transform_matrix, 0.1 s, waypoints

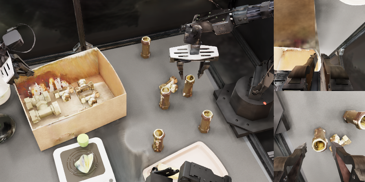R 126 -302 95, -1 0 -100, 26 97 0, 47. L 271 194 122, 14 -67 -73, 98 19 1, 6. Camera -609 108 1022, 61 -19 -77, -29 -96 0
right matrix: -0.966 0.258 -0.008 0.126 0.258 0.966 -0.003 -0.302 0.007 -0.005 -1.000 0.095; gripper: 0.047
left matrix: -0.137 0.981 0.136 0.271 0.715 0.193 -0.671 0.194 -0.685 0.005 -0.728 0.122; gripper: 0.006

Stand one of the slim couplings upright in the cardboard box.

right matrix: -0.966 0.257 -0.001 0.126 0.257 0.966 0.004 -0.301 0.002 0.004 -1.000 0.078; gripper: 0.046
left matrix: -0.132 0.983 0.126 0.270 0.725 0.183 -0.664 0.197 -0.676 0.004 -0.737 0.116; gripper: 0.000
